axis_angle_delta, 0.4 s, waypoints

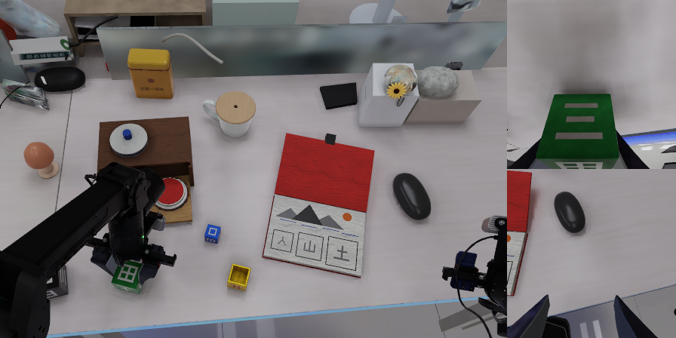R 233 -430 169, 63 -14 -76, -21 -98 0, 59. L 276 179 33, -32 10 -94, -30 -96 0, 48. Camera 30 15 865, 49 -9 -86, -7 -100 7

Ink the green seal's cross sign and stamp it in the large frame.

right position: -0.1 0.0 0.1; rotation: 0.42 0.64 -0.65 0.1; gripper: 6.0
left position: 0.0 0.0 2.2; rotation: -0.50 0.48 -0.72 0.4; gripper: 0.3
